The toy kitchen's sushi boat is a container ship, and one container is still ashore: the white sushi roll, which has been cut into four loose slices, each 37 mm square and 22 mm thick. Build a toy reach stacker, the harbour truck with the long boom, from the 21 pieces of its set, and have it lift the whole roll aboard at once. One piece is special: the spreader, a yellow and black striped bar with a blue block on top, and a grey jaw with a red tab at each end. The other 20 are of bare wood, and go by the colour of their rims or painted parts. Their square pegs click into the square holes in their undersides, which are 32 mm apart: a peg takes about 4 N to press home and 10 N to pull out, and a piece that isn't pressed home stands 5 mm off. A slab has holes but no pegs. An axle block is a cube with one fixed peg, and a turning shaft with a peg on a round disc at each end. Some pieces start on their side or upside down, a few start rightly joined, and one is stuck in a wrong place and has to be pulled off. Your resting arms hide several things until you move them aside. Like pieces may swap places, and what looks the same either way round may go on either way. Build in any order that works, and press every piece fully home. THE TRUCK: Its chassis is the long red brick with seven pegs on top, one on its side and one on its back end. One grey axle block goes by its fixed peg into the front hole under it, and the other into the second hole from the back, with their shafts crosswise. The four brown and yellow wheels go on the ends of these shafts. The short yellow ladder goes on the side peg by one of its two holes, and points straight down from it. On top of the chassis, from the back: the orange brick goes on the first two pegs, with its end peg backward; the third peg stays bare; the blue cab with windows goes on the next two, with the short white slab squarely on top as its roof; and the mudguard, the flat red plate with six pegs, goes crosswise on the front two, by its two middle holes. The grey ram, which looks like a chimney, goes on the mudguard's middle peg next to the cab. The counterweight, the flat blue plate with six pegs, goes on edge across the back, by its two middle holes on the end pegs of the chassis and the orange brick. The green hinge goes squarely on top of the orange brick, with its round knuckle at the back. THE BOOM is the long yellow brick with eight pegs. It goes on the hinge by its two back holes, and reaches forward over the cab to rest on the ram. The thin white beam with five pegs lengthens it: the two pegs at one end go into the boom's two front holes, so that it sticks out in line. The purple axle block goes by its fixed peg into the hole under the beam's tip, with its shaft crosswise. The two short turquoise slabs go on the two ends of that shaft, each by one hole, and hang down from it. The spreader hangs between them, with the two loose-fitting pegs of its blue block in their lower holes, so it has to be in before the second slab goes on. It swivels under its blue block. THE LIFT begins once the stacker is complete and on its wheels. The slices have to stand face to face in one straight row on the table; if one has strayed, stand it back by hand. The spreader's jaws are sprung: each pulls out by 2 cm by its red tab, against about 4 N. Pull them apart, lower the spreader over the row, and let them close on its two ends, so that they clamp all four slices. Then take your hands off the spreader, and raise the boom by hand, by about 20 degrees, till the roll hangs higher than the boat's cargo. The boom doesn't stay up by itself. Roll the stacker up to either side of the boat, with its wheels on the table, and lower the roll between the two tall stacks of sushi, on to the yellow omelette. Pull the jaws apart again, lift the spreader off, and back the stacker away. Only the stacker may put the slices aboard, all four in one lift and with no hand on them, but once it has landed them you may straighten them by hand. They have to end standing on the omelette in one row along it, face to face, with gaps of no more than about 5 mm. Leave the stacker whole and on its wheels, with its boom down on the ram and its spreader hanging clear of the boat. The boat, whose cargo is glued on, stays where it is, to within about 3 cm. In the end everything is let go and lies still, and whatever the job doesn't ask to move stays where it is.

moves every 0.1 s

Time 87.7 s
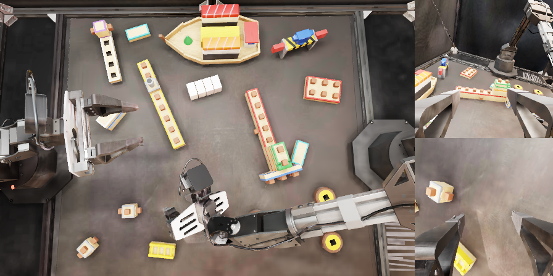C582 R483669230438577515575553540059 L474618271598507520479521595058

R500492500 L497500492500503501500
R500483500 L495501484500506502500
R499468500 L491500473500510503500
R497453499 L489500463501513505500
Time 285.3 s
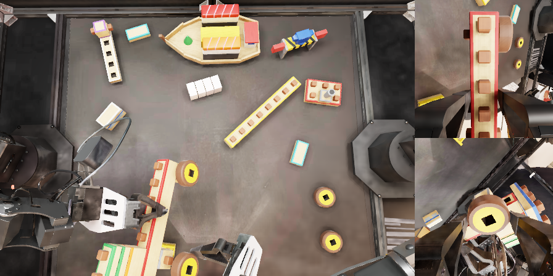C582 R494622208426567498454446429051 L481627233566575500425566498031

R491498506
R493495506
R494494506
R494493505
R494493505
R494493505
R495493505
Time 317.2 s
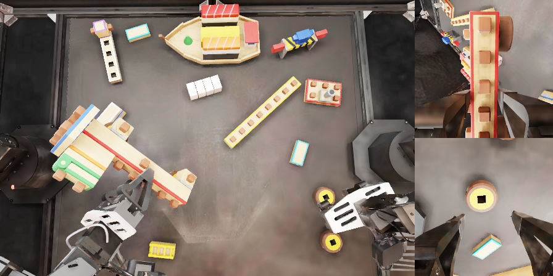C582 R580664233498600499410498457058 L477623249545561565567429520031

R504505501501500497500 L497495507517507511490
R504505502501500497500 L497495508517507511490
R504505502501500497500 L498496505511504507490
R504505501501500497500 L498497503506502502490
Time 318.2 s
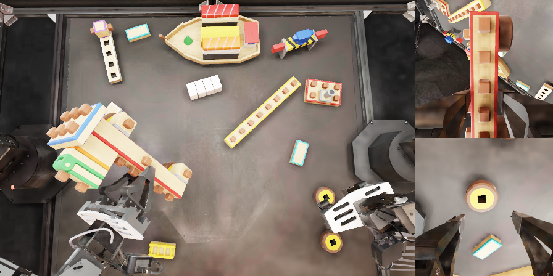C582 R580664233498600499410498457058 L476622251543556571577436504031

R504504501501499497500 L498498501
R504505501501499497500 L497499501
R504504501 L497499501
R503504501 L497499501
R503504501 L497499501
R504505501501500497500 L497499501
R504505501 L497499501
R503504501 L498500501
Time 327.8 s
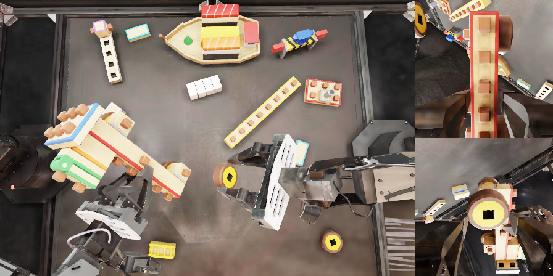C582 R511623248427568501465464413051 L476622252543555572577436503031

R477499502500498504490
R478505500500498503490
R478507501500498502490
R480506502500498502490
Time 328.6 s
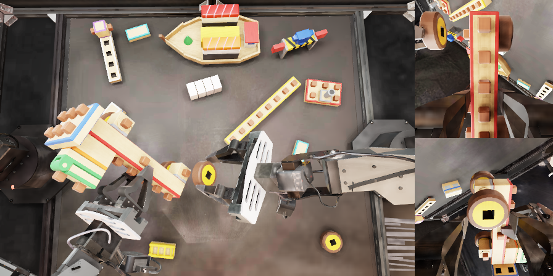C582 R501626248424565499469462413051 L476622252543555572577436503031

R491507500
R491508500
R492507500
R494505500
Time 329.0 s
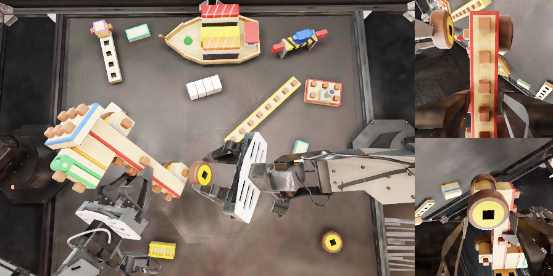C582 R500628248424565499470463412051 L476622252543555572577436503031

R495503500
R496501500
R496501500
R497500499
R497501500
R497501500
R497501500
R497501499
R497501500
R497501500
R497500500
R498501500
R498500500
R498500500
R498500500
R498500500
R498501500
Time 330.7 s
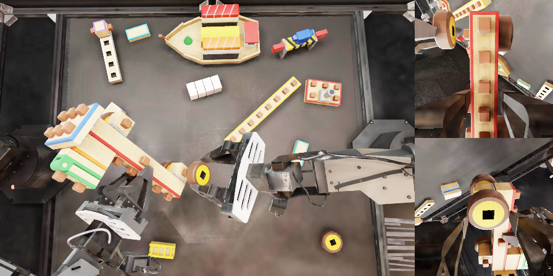C582 R499629248424565499470463412051 L476622252543555572577436503031

hold
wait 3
R499501501
R498500500
R497501501500499500490
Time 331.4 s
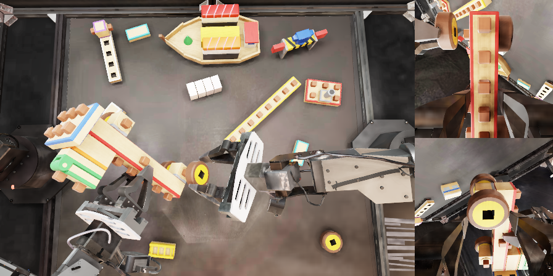C582 R498629249424565499469462412051 L476622252543555572577436503031

R496501501
R496501502500499501490
R496501502499498501490
R498501501
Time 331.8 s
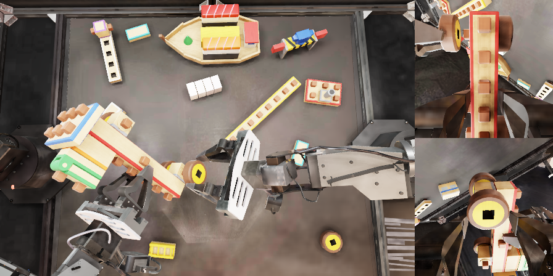C582 R497629249423564497471462412051 L476622252543555572577436503031

hold
hold
hold
hold
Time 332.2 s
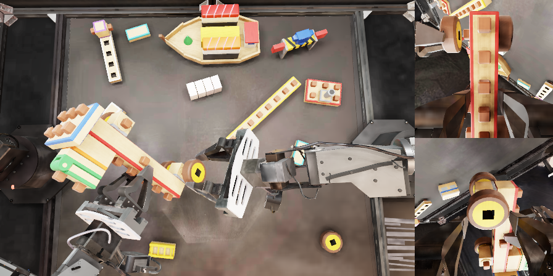C582 R497629249423564497471461412051 L476622252543555572577436503031

R500501500
R499502499
R499502500
R499501499
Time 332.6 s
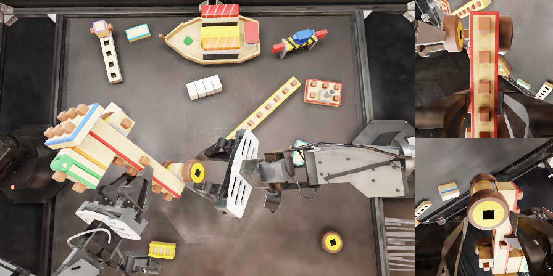C582 R497630249423564497471461412051 L476622252543555572577436503031

R499501500
R498501499
hold
hold
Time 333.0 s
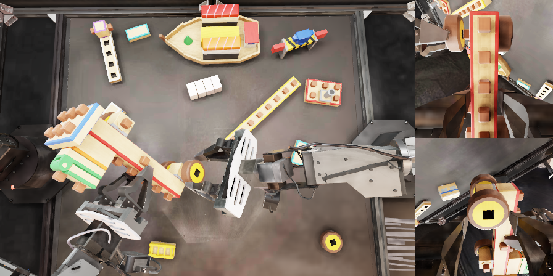C582 R496630249423564497472461412051 L476622252543555572577436503031

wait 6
R500501500
R499501500
R498501500
R498502500
R498501500
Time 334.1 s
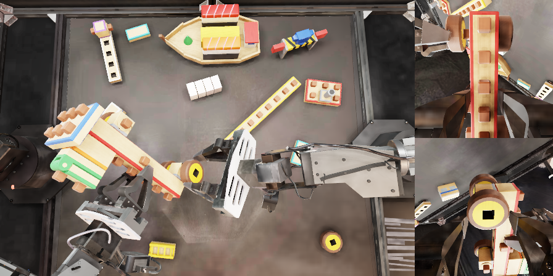C582 R496631249423564497472461412051 L476622252543555572577436503031

R498501500
R498502500
R499502500
hold
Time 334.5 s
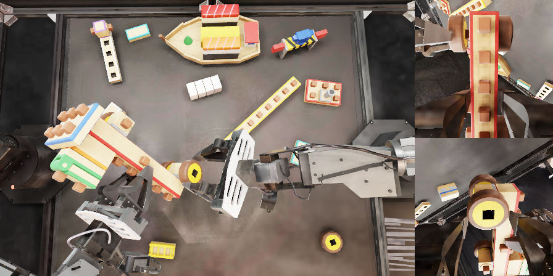C582 R495631249423564497472461412051 L476622252543555572577436503031

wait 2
R499502500
R497503500501500499490
R496503500
R497503500
R497502500
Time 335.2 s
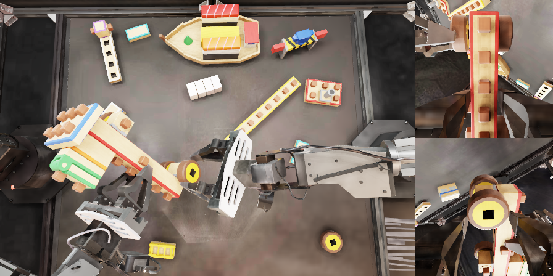C582 R494632249424565497471462412051 L475622252542555572577436503031

R497504499 L502498500
R496504499501499500490 L502499499
R496504500 L501498499
R497502499 L501498500
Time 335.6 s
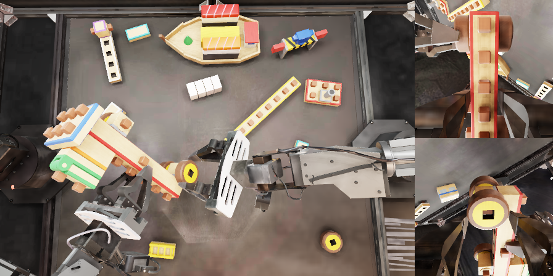C582 R493633249424564497472462412051 L475622252542555572577437503031

R498501500 L502499500
L502498500
L502498500
L502498500
L502498500
L502498500
L502498500
R501500499 L502498500
R502498499 L502498501
R502497500501499500514 L502499500
